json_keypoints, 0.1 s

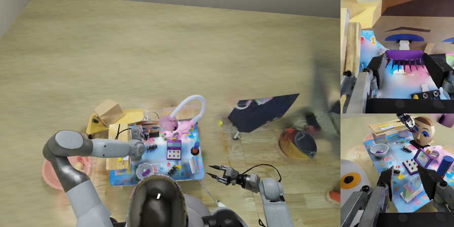R 251 -239 229, 43 82 -37, 89 -46 0, 37. L 545 141 100, 61 1 -79, 1 -100 0, 55. Camera 42 -32 1288, 47 -2 -88, -7 -100 -1
{"right": {"points": [199.0, -337.6, 273.9, 225.5, -225.7, 229.3, 275.9, -252.0, 229.4]}, "left": {"points": [471.2, 139.7, 194.3, 545.3, 103.0, 99.5, 544.8, 178.2, 99.8]}}

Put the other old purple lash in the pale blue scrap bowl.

{"right": {"points": [199.1, -337.4, 273.9, 226.1, -225.8, 229.4, 275.4, -251.6, 229.4]}, "left": {"points": [466.0, 139.6, 194.6, 539.6, 104.4, 99.5, 539.2, 176.7, 99.9]}}
